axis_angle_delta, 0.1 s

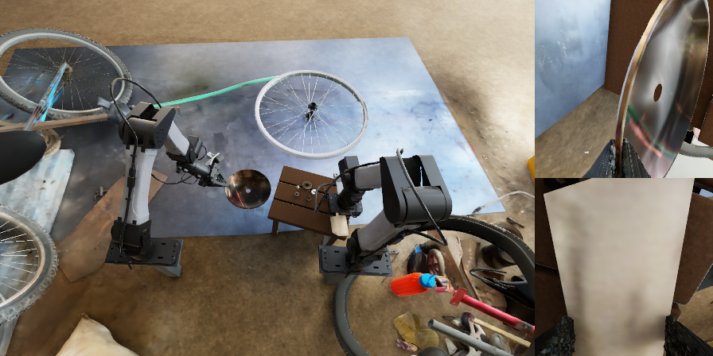R 172 -292 282, -1 1 -100, 5 -100 -1, 53. L 301 118 207, -15 -79 -60, -5 -60 80, 5. Camera -185 -40 1179, 47 0 -88, 4 -100 2

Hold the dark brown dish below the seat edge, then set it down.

right position: 0.2 -1.0 0.6; rotation: 0.00 -0.05 -1.00 11.0; gripper: 4.8
left position: 0.9 -0.8 2.1; rotation: -0.96 -0.26 -0.07 4.7; gripper: 0.0
